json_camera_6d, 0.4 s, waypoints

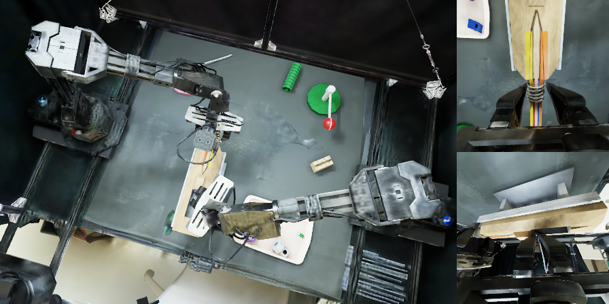R -84 115 793, -37 -9 93, -52 84 -12, 0. L -42 -42 877, -8 51 86, -97 -24 5, 43. Camera 936, 0 -25 -97
{"right": {"position": [-0.084, 0.115, 0.793], "rotation": [0.768, 0.531, 0.358, -0.524, 0.843, -0.125], "gripper": 0.000}, "left": {"position": [-0.042, -0.042, 0.877], "rotation": [-0.226, 0.826, -0.516, -0.971, -0.235, 0.049], "gripper": 0.043}}

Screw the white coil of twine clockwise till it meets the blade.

{"right": {"position": [-0.084, 0.115, 0.793], "rotation": [0.769, 0.531, 0.358, -0.524, 0.843, -0.125], "gripper": 0.000}, "left": {"position": [-0.053, -0.048, 0.862], "rotation": [-0.231, 0.825, -0.515, -0.970, -0.237, 0.055], "gripper": 0.042}}
